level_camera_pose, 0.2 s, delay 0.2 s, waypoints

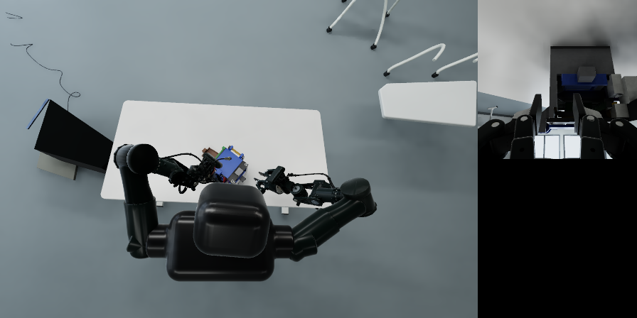R 110 1152 288, -55 71 44, -63 0 -78, 36. L -96 1113 293, 25 93 28, 76 0 -65, 37. Camera 1283, 1 95 31, 100 -1 0
R527788322445571544437500422036 L476778323525593528576500435037

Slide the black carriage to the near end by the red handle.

R527788322445571544438501422037 L472774322544582535563499422037
